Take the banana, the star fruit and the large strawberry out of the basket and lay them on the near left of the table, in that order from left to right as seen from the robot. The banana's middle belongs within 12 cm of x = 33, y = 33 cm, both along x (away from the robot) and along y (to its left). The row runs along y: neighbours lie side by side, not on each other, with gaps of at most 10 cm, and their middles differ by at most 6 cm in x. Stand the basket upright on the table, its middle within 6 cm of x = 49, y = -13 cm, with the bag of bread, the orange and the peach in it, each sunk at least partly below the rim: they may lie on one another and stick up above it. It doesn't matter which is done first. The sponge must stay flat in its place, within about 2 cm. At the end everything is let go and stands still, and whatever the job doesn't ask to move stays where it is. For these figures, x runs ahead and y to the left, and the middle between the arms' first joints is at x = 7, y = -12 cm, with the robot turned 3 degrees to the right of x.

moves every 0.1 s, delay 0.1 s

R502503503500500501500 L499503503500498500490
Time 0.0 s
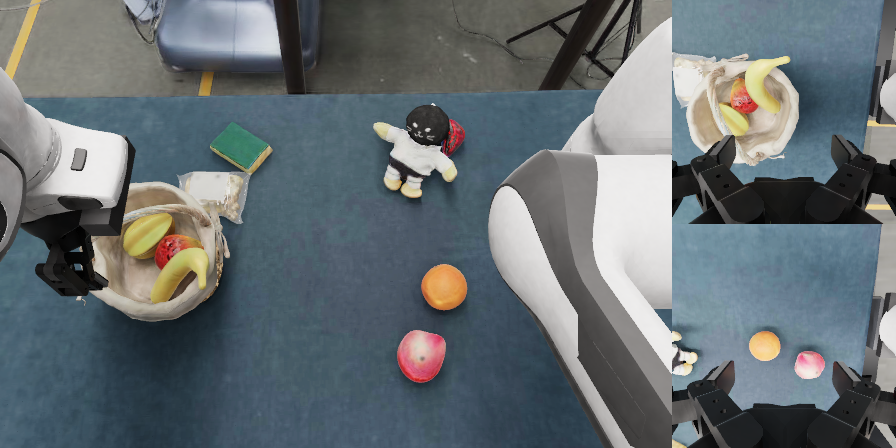C566 R555640300500600499500499400085e552555183 L428638305499600499500499400085e427554187

R504505506500501502500 L498505507500496500490
R510513515501502505500 L495513516500490500490
R515521523501503508500 L492521526500485500500
R519529529500504510500 L489529535499481500500
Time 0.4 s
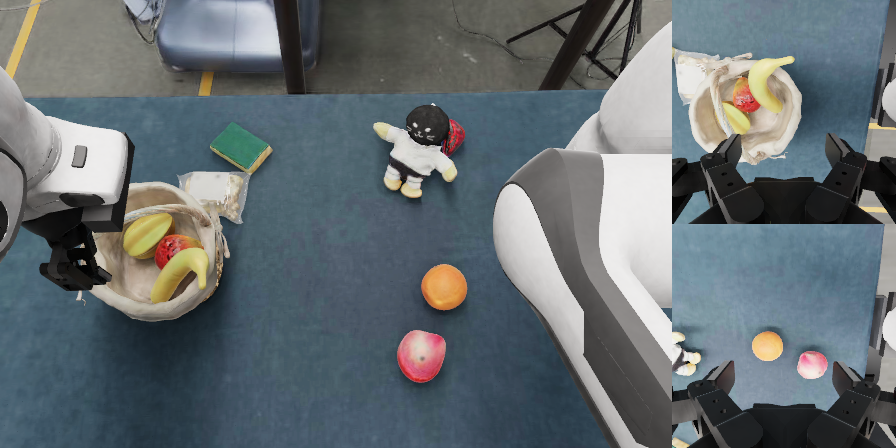C566 R556640302499600501499501400085e552554184 L428638307499600500504500400075e427553188

R520534531499503512500 L487533541498480499500
R519534530499503511500 L488532543498481499500
R519534533499503512500 L489530542498482499500
R520532536499503512500 L491527540498482499500
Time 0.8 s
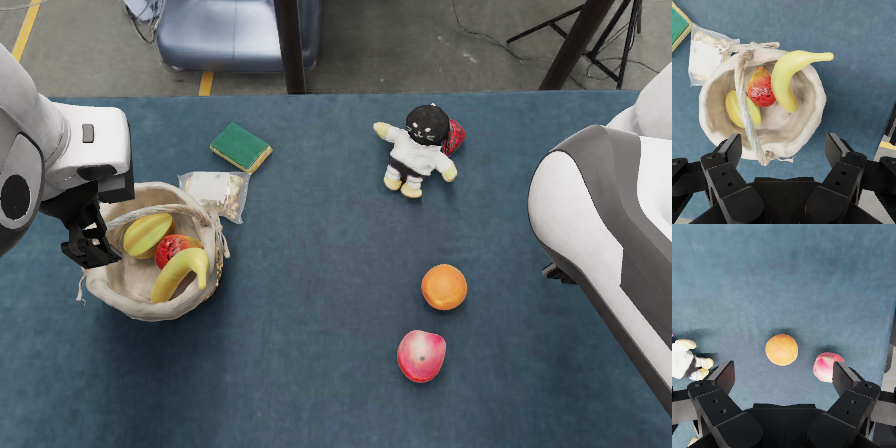C566 R562648309490599502494502400085e555550194 L424646316499600501522501403075e428549199

R518527532499502511500 L494522532498485499500
R519528533499502510500 L497517523499488499500
R517528533500502510500 L499513515499491499500
R516527532500502510500 L500509510500493498500
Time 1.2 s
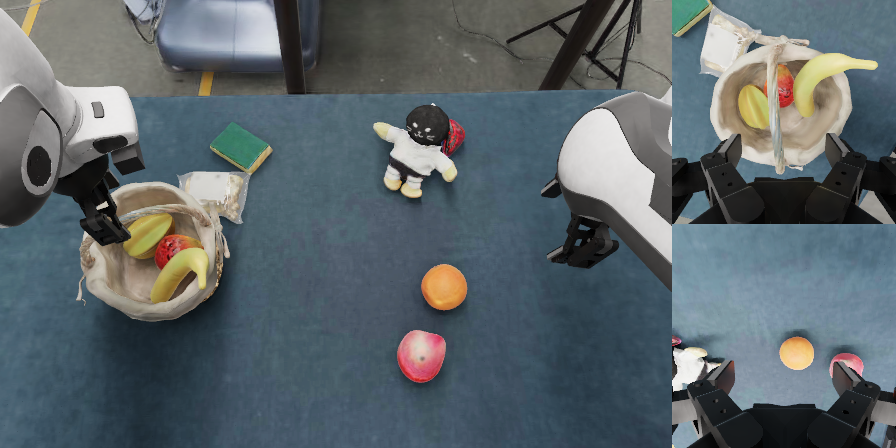C566 R567655317480598503490501401085e557547206 L422652324499600500535500406075e429547211

R511521525500501507500 L501506506500495498500
R509518522500501506500 L501504505500496498500
R506516520500500505500 L501503504500497499500
R505514519500500506500 L501503504500497499500
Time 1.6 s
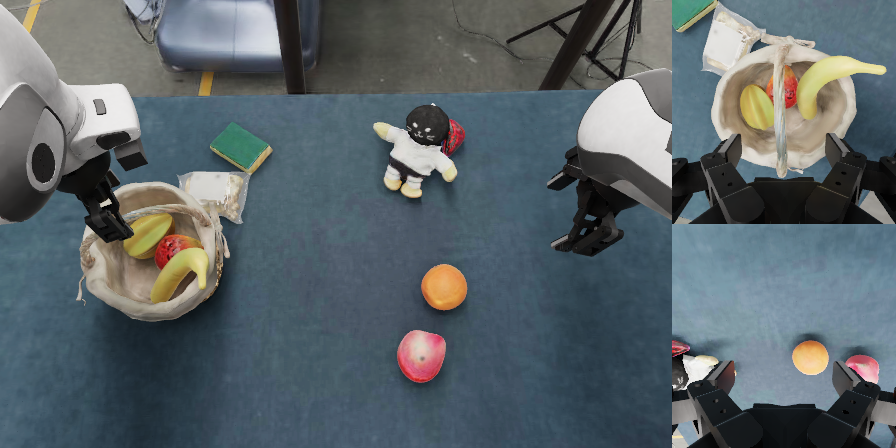C566 R572660322474596504487501401085e558546217 L422653325499600500538500408075e429547213

R506514517500500505500 L501504504
R506513516500500505500 L501504504
R505513514500500504500 L501504504
R504512514501499504500 L501504504
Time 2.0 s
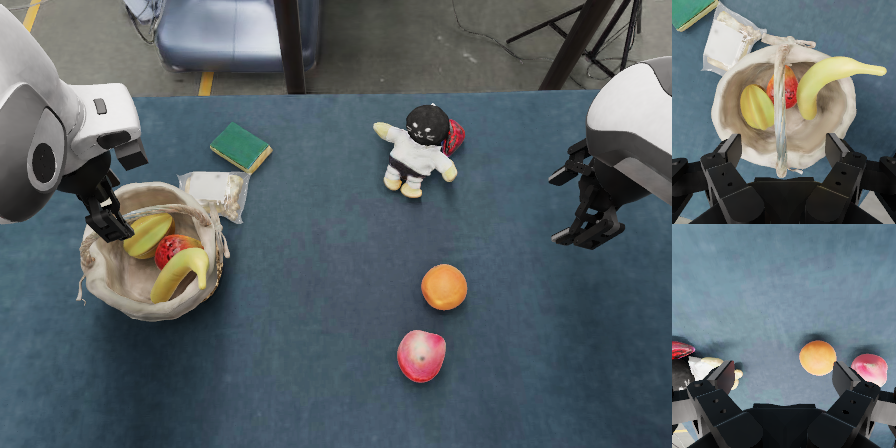C566 R573662326470595504486500401085e559546223 L422653325499600500539500408075e429547214

R503512513501499504500 L501504504
R503511513501499504500 L501503504
R503510511 L501503503
R502508509 L500502502
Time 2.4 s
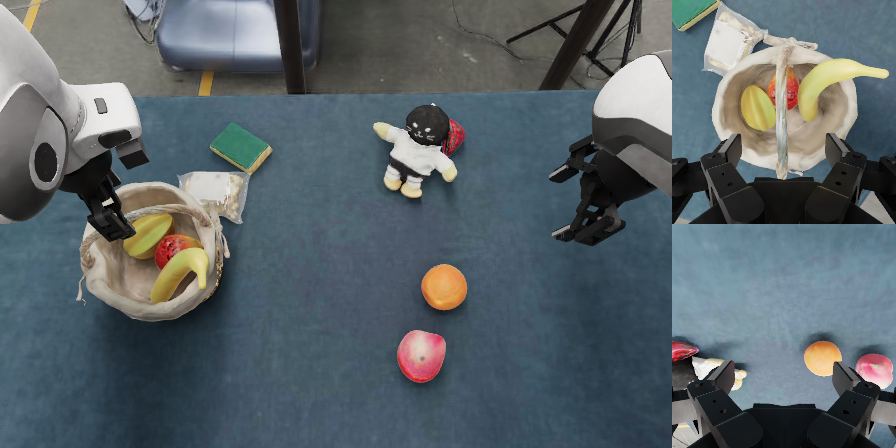C566 R575664328467594505485500401085e559547226 L422653326499600500540500408075e429546214

R500507507
R499506506
R499505506
R499505505
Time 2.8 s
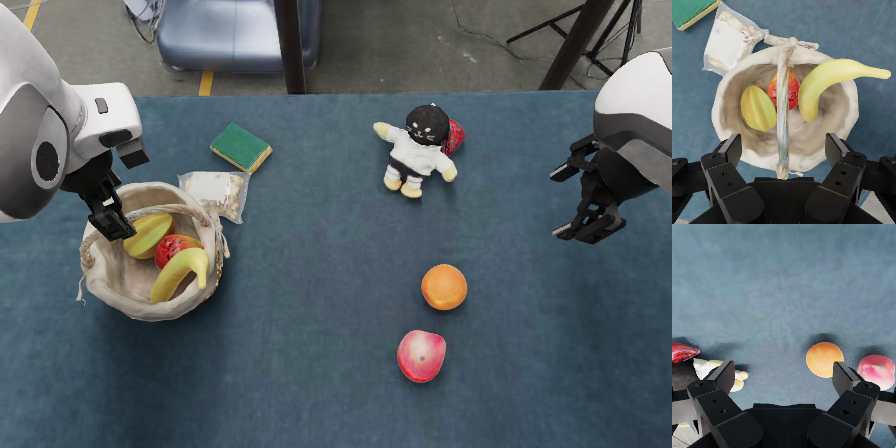C566 R575665328467594505485500401085e560547228 L422654326500600500540500409075e429546215

R499505505
R499505505
R499505505
R499505505
R500505505
R500505504
R500503503
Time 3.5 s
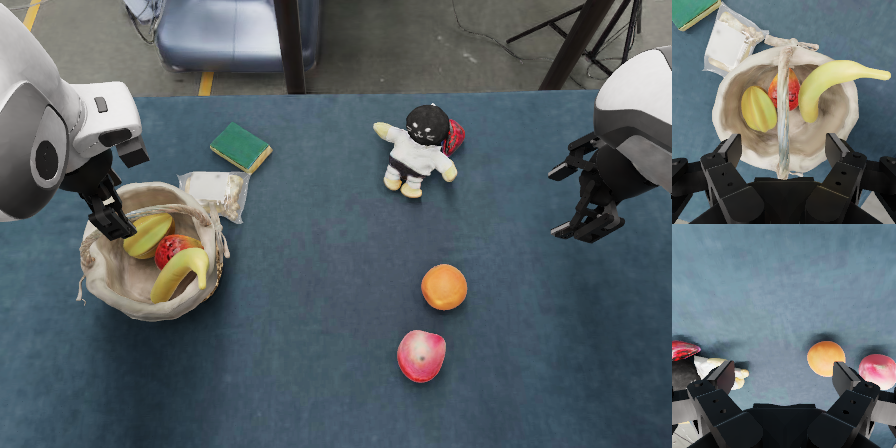C566 R575665329466594505486500401085e560547229 L422654326500600500540500409075e429546215

R500501502
hold
hold
hold
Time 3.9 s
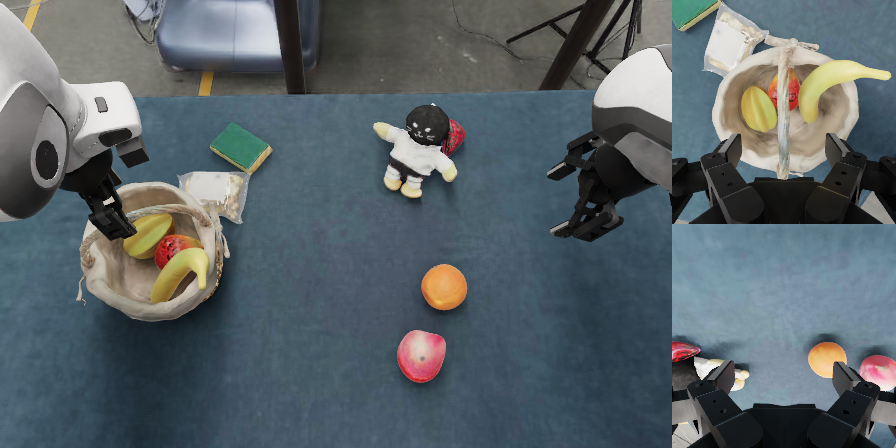C566 R575666330466594505486500401085e560547230 L422654326500600500540500409075e429546215

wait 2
L500505500
L500511500
L500516499
L500519499
L500519497
L500517496
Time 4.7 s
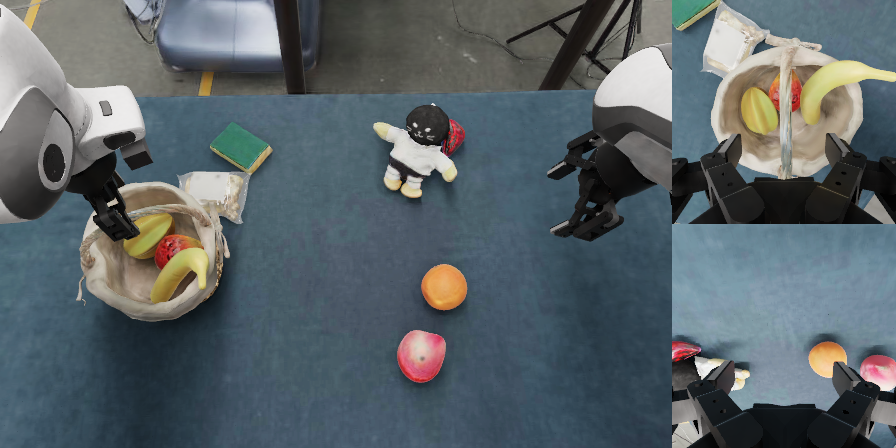C566 R575666330466594505486500401085e560547230 L422657327500600500540500409075e429546217

L500514496
L500512496
L501512496
L501512496
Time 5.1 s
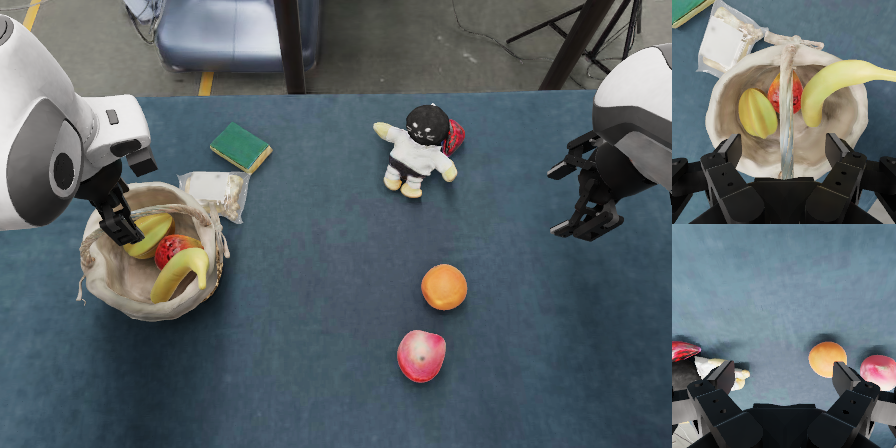C566 R575666330466594505486500401085e560547230 L422661327500600499540499409075e429546220

L501509496
L501506496
L500504496501500500460
L500502496501500500460
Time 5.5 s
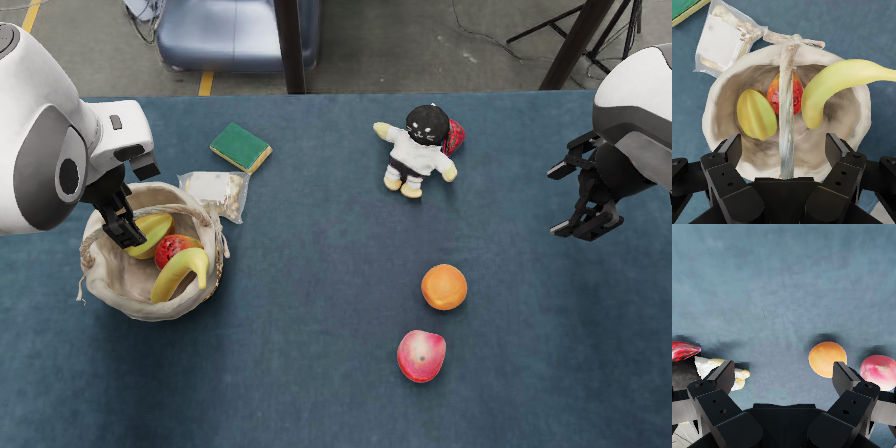C566 R575666330466594505486500401085e560547230 L422663327500600499540499409075e429546221

L500502496501500500460
L501502496500500500460
L501502496500500500460
L501502496500500500466
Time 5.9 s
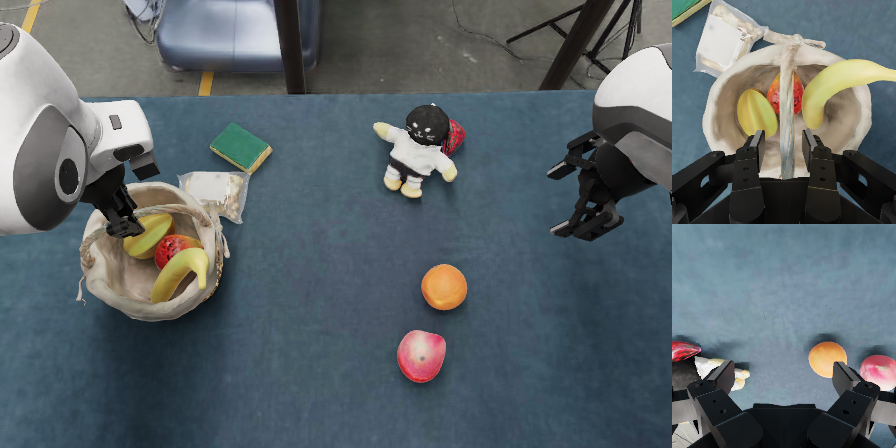C566 R575666330466594505486500401085e560547230 L422663327500600499541499409030e429546221

L501502496500500500475
L501502496500500500489
L501502496501500500489
L501502496501500500489
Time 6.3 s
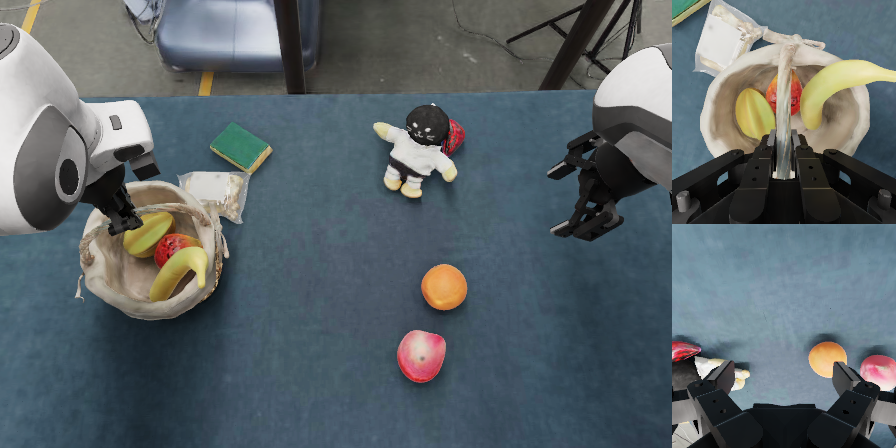C566 R575666330466594505486500401085e560547230 L422663327500600499541499409011e429546221

L501502496
L501502496
L501502496
L501502496
L501502496
L501502496
L501502496
L501502496
L501502496
L501502496
L501502496
L501502496
L501502496
L501502496
L501502496
L501502496
L501502496
L501496496
L502490496
L514483497501497500490
L526476497501494500490
L540476498501491500490
L548477498501489500490
L544481497501490500490
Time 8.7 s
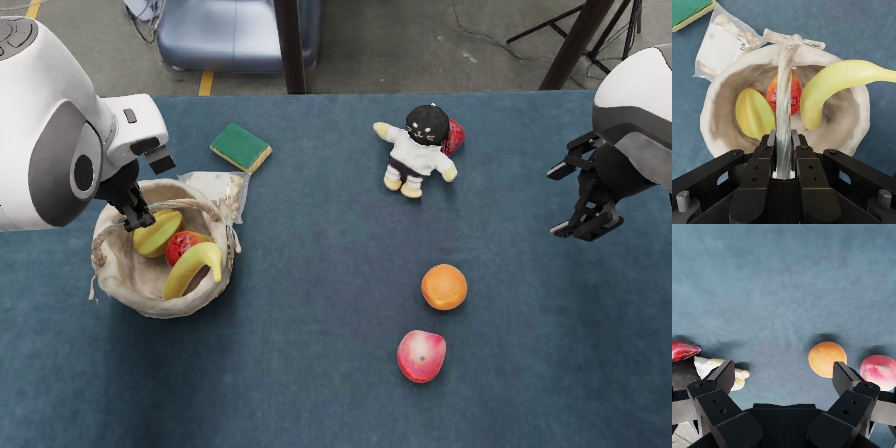C566 R575666330466594505486500401085e560547230 L429661327501600499546499411011e430546221

L544485497501490501490
L544486497500489501490
L539487497500490500490
L542487499500490500490
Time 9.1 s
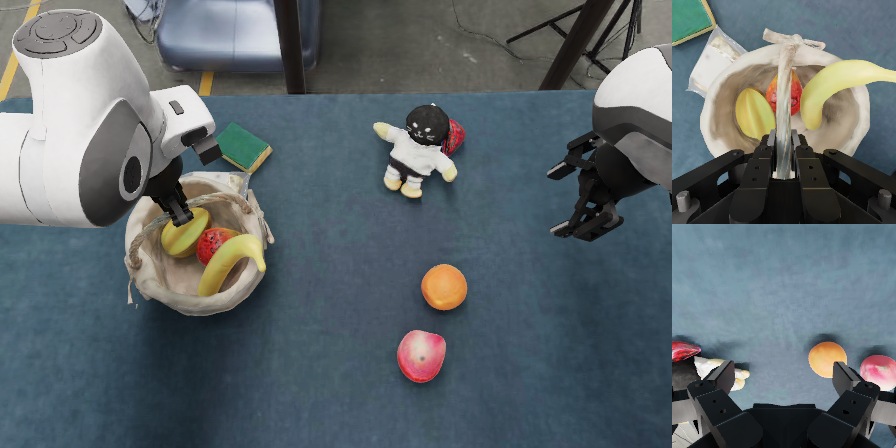C566 R575666330466594505486500401085e560547230 L442660327500600499556499417011e432546220

L543489500500489500490
L539490501500490500490
L543492502500490500490
L545493503500490500490
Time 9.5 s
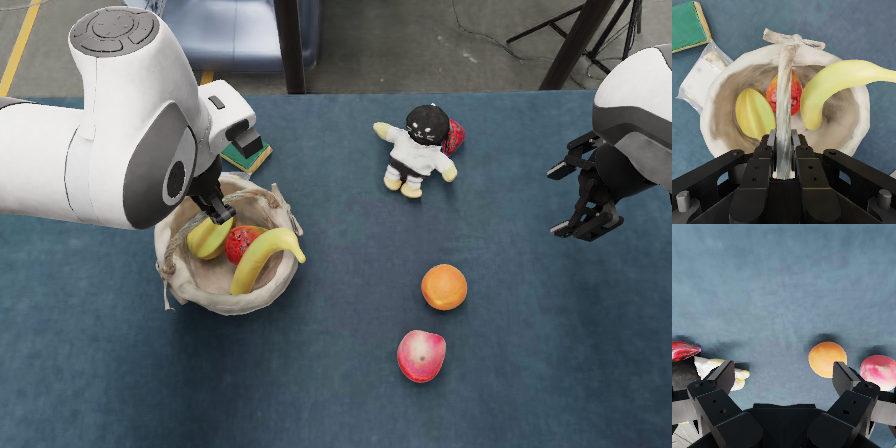C566 R575666330466594505486500401085e560547230 L454659327500600500564500423011e433546220

L541494503499491500490
L544494504499490500490
L546494505499489499490
L542494505499490499490
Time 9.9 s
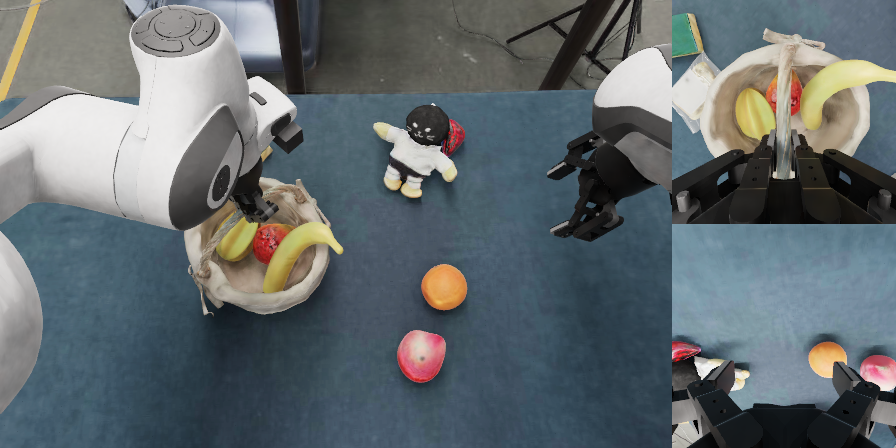C566 R575666330466594505486500401085e560547230 L466659327500600501572500430011e435546222

L544494504499490499490
L543494504499490500490
L541494504499490500490
L536497504499492500490
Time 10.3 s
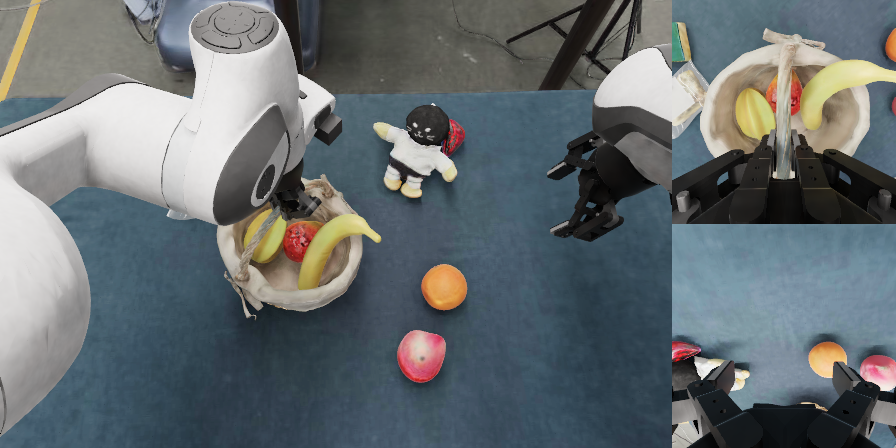C566 R575666330466594505486500401085e560547230 L481659327501600500580499440011e436547227

L528500504499494501490
L521501504500495501490
L514501505500496502490
L508502505501498502490
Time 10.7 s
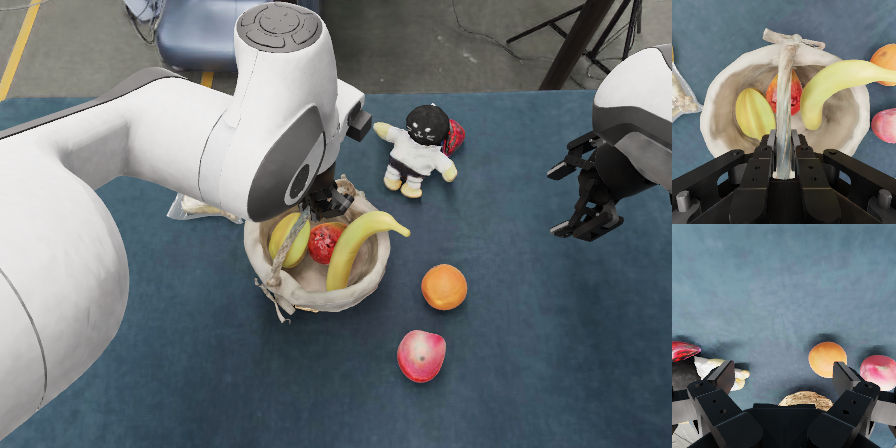C566 R575666330466594505486500401085e560547230 L488660327502600499583497444011e437547231

L504502506
L501503506502501503490
L500504506502501503490
L500505505503501503490
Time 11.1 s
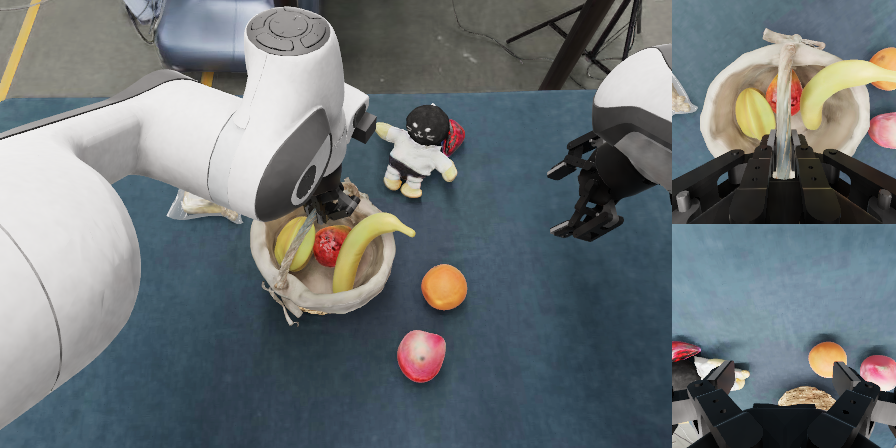C566 R575666330466594505486500401085e560547230 L489662327503600497584496446011e438547233

L500505505503501503490
L499505505503501503490
L498504505503501502490
L498504505503501502490
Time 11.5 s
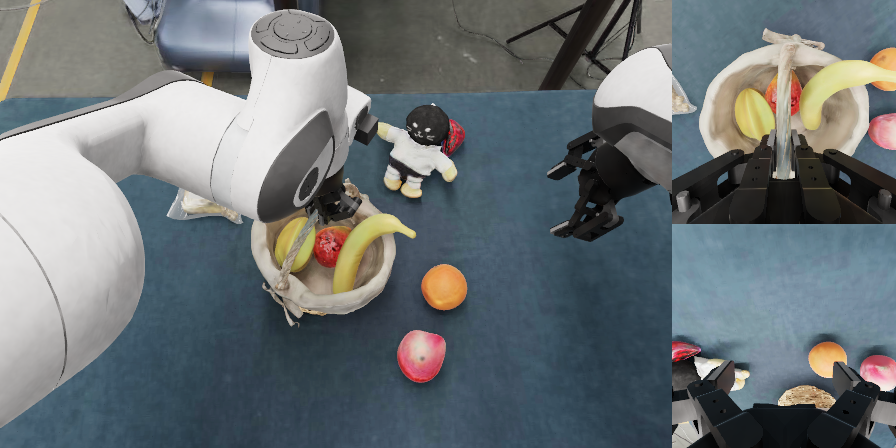C566 R575666330466594505486500401085e560547230 L490663327502600498584497446011e438547234

L498504506503501502490
L498504506503501502540
L498504505503501502540
L498504505503501502540
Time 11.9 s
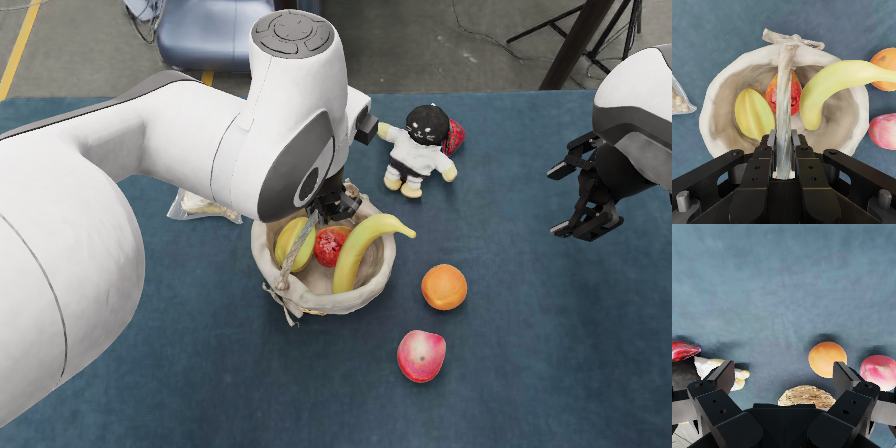C566 R575666330466594505486500401085e560547230 L490663327502600498584497446016e438548234

L497504504502501503539
L496503503502501503527
L496501503502501503515
L496500503502501503500
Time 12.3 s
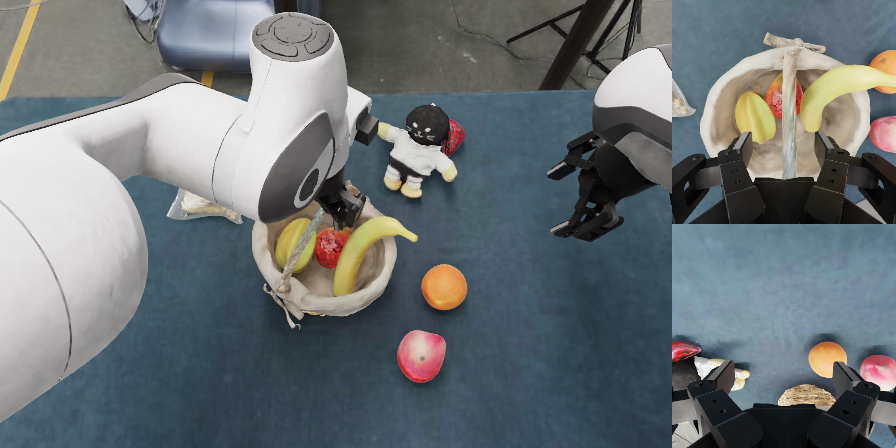C566 R575666330466594505486500401085e560547230 L490664327503600498584496446058e438548235

L496500503502501503500
L496500503502501503500
L496500503502501503500
L496500503502501503500
L497500502502501502500
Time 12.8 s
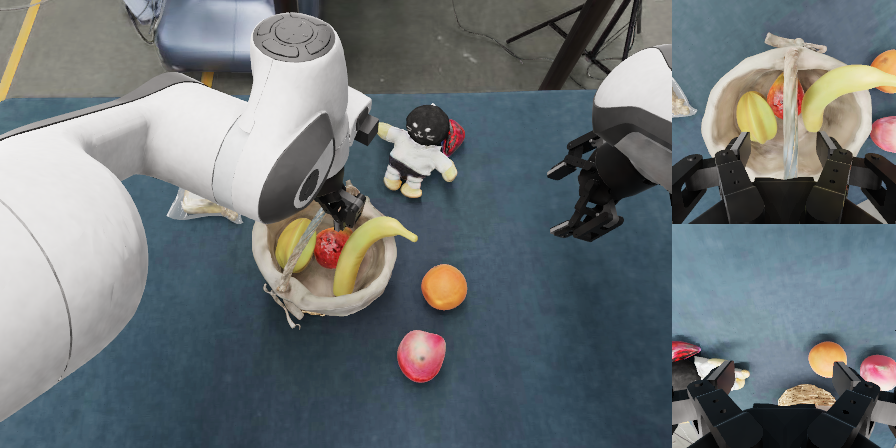C566 R575666330466594505486500401085e560547230 L490664328502600499584497446059e438548235

hold
hold
hold
hold
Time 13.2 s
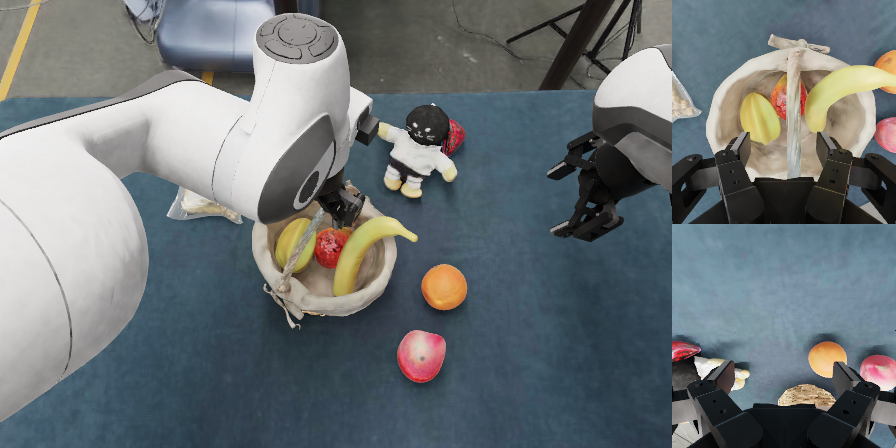C566 R575666330466594505486500401085e560547230 L489664328501600500584499445059e438548235

hold
hold
L499494499
L500486500
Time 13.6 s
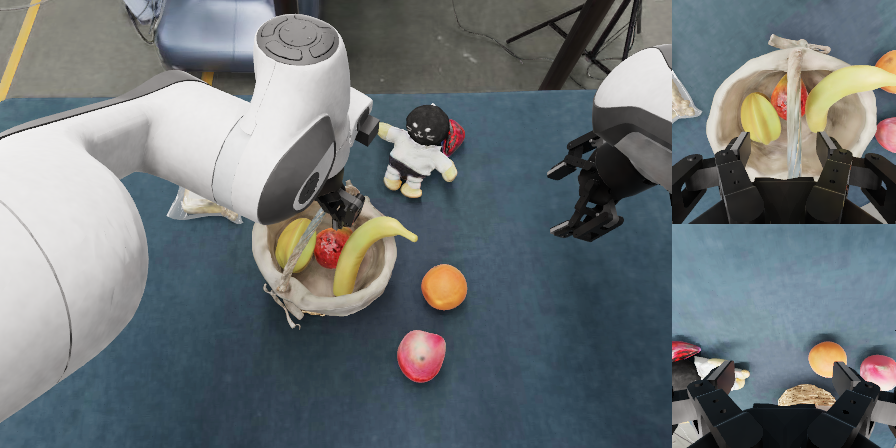C566 R575666330466594505486500401085e560547230 L489664328501600500583499445059e438548235

L500471500500504499500
L501457500500509498500
L507457499500522496500
L513463498500534492500
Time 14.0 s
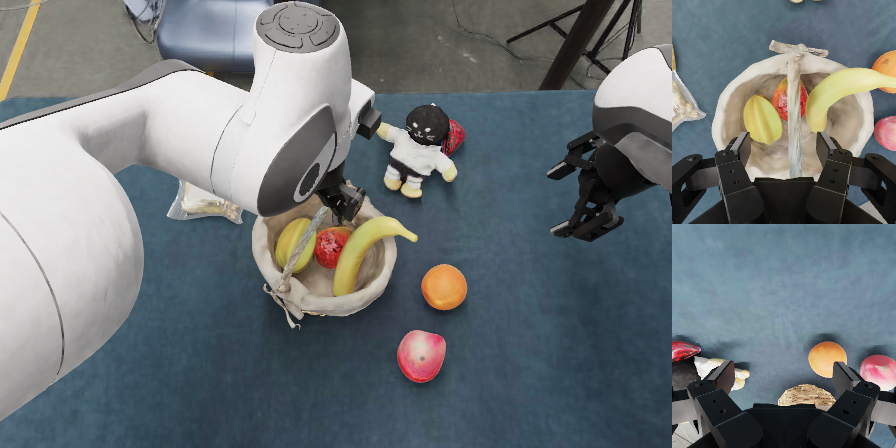C566 R575666330466594505486500401085e560547230 L490660330501600501581500441059e437547234

L524477496500542490500
L532490495500545488500
L541502495501546488500
L549510497502546487500
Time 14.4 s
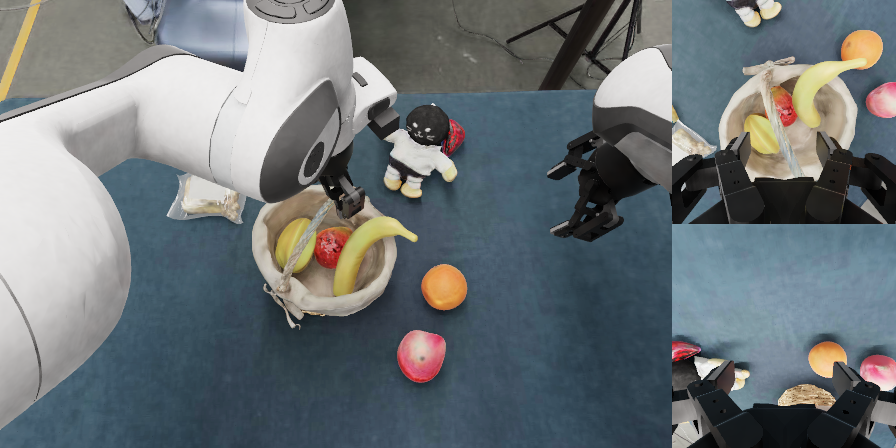C566 R575666330466594505486500401085e560547230 L496654329509600500547496412059e437547233

L552520498503546487500
L552528499503546486500
L544529499504542487500
L535528500504537488500
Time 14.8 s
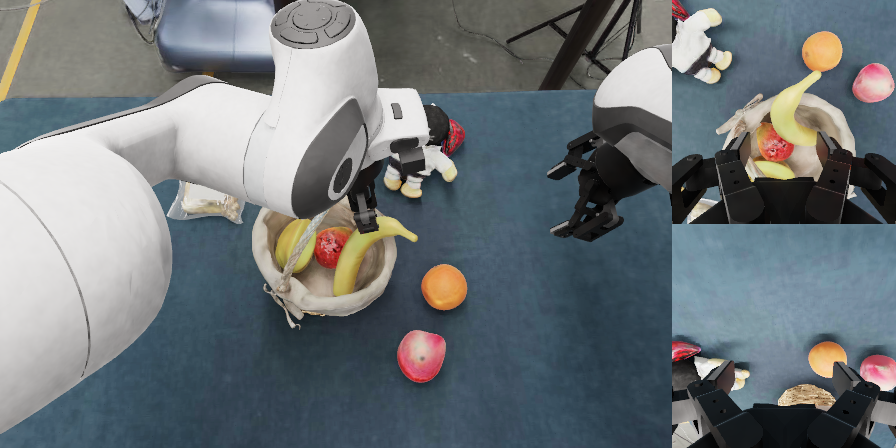C566 R575666330466594505486500401085e560547230 L508660328518598499508498400059e439548237

L524519501503528490500
L516511501502520492500
L511503501501512494500
L509497501501507495500
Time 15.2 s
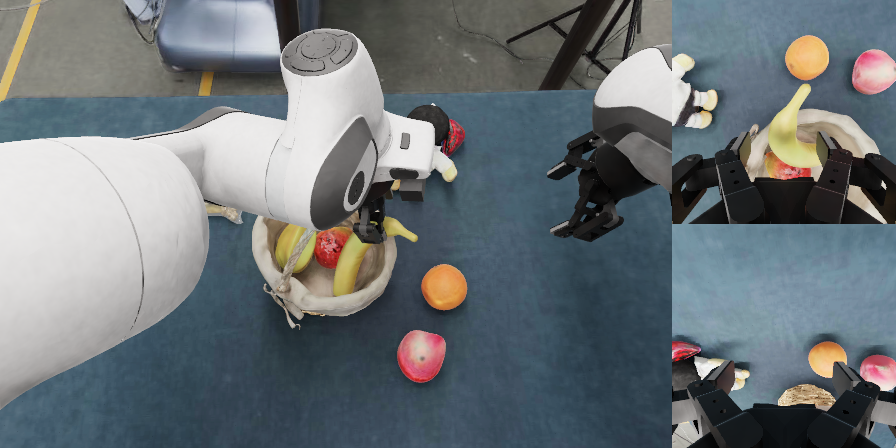C566 R575666330466594505486500401085e560547230 L513668328524597496481501402059e441550244

L509494500500504495500
L508494500500503496500
L508494499499503496500
L508494500499503496500
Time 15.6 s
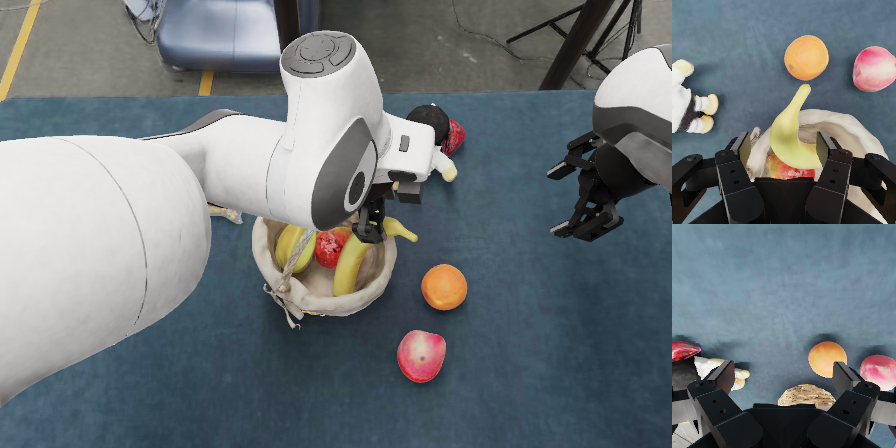C566 R575666330466594505486500401085e560547230 L513668328524597497478502403059e441550244

L507494500499502496500
L507494500499502496500
L507494500499502496500
L507494500499502496500
L507494500499502496500
L507494500499502496500
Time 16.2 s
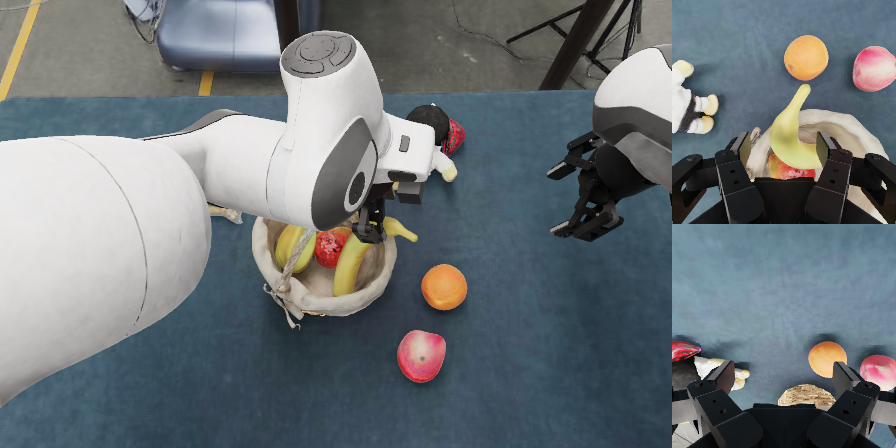C566 R575666330466594505486500401085e560547230 L514668328525597496477502403059e441550244

L506495500499502497500
L504496500
L501497500
hold
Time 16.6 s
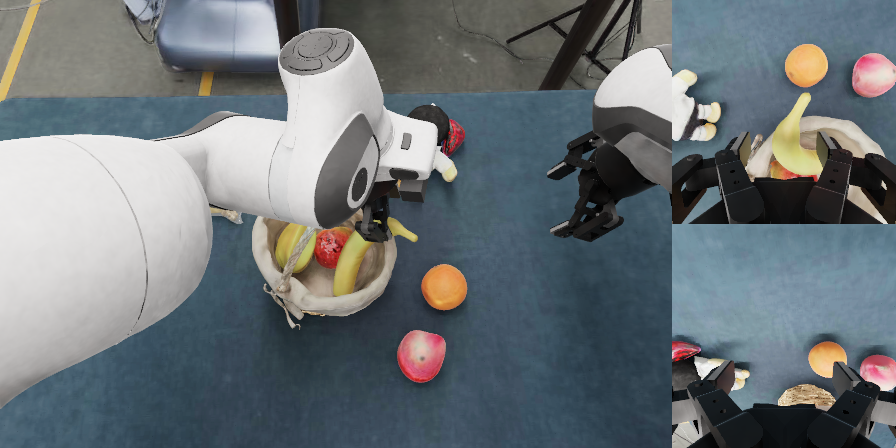C566 R575666330466594505486500401085e560547230 L515667328527596496476503403059e441550244

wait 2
L499502499499500497500
L499505499499501494500
L498515499500501493500
L496523498500501493500
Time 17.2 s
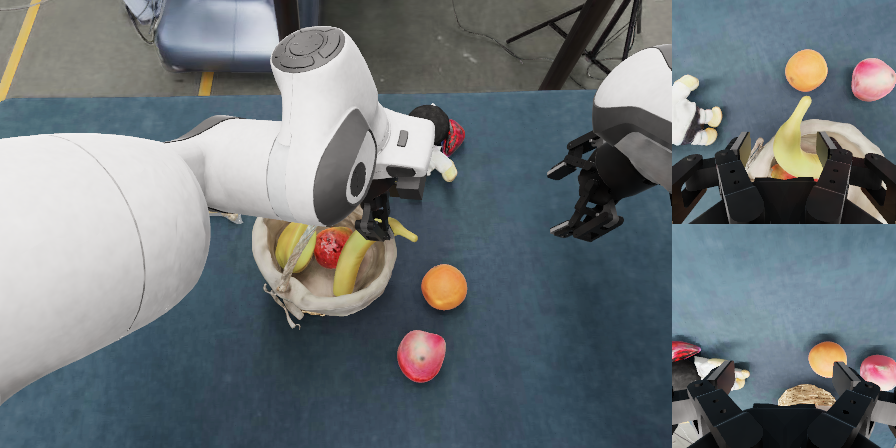C566 R575666330466594505486500401085e560547230 L516666328531595495475503403059e441550245

L496524498501501495500
L496524498
L497521499
L498518499
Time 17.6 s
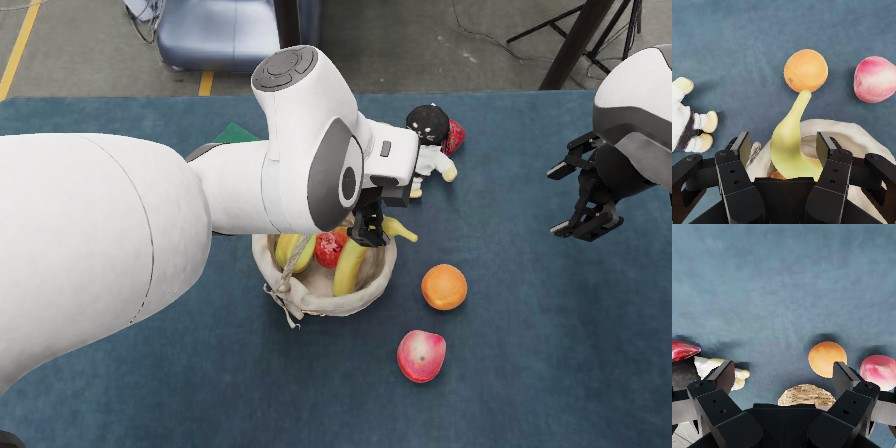C566 R575666330466594505486500401085e560547230 L515672328536593494474504403059e441551247

L498515499
L498514499502501500500
L498513499
L498514499
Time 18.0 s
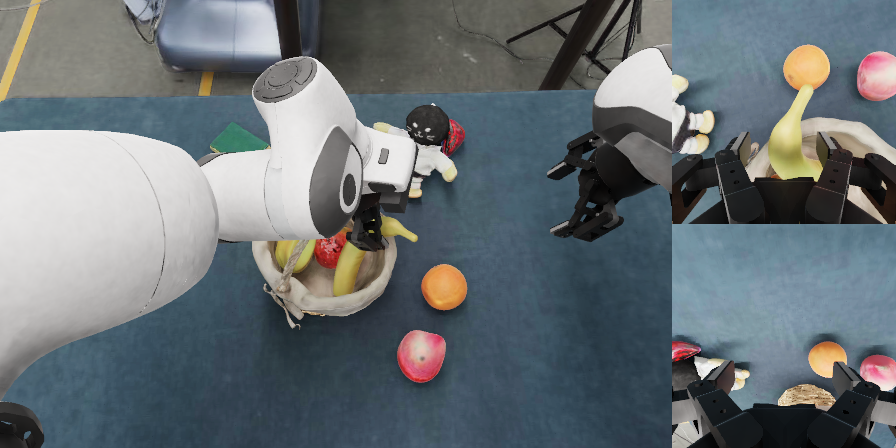C566 R575666330466594505486500401085e560547230 L515676328537593494474504404059e441552249

L498513498
L498510498
L498508499
L498505499
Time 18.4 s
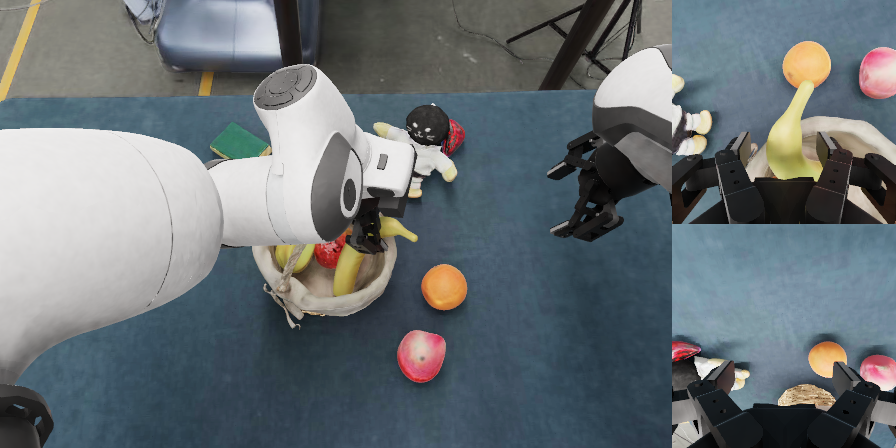C566 R575666330466594505486500401085e560547230 L515678328537593494473504404059e441553251

L498504499
L498504499
L498504499
L498504499
L498504499
